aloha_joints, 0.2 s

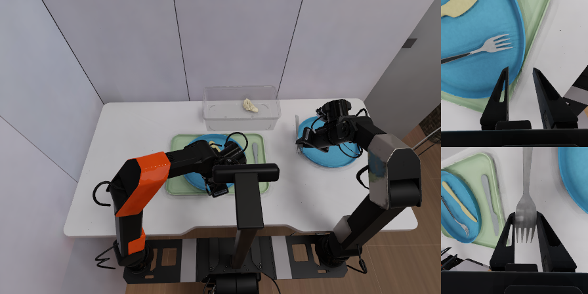R joints 4 95 -70 37 23 23, 327 -245 110, 36 40 -84, -15 -87 -47, 25. L joints -62 106 -85 55 10 14, 190 52 86, 20 -10 -97, -94 -29 -16, 29. Camera -156 49 843, 55 -1 -84, -2 -100 -1
[-1.075, 1.854, -1.489, 0.954, 0.175, 0.250, 0.30, 0.062, 1.661, -1.216, 0.641, 0.396, 0.399, 0.26]

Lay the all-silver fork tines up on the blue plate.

[-0.844, 1.731, -1.422, 0.817, -0.151, 0.141, 0.31, 0.162, 1.574, -1.129, 0.481, 0.555, 0.584, 0.00]
